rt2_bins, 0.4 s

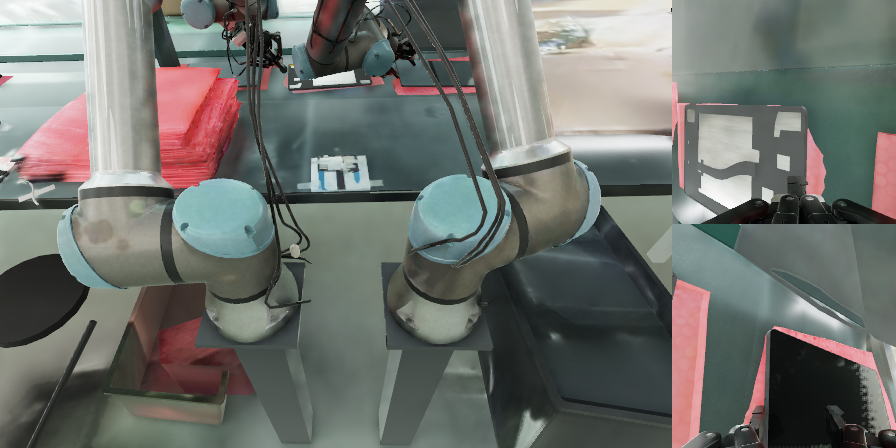R 762 -174 36, 48 -55 -68, 2 -77 64, 53. L 758 181 43, 6 -61 -79, -9 78 -61, 0. Camera -343 -10 565, 68 3 -74, 2 -100 -2

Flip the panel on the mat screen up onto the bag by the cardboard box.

0 128 129 126 128 128 128 103 128 128 128 128 128 128 255
